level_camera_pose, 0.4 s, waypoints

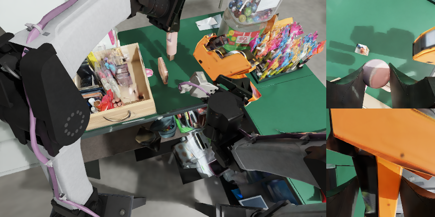R 213 441 297, 36 13 92, 32 -95 1, 58. L 20 357 471, 57 60 56, 71 -1 -70, 32. Camera 571, -3 89 45, 100 3 0
R553610324536513592532405501058 L505589368557560556571499430032

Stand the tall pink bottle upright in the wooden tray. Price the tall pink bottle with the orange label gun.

R547611326519509598516402506016 L505589368557559557571498430017
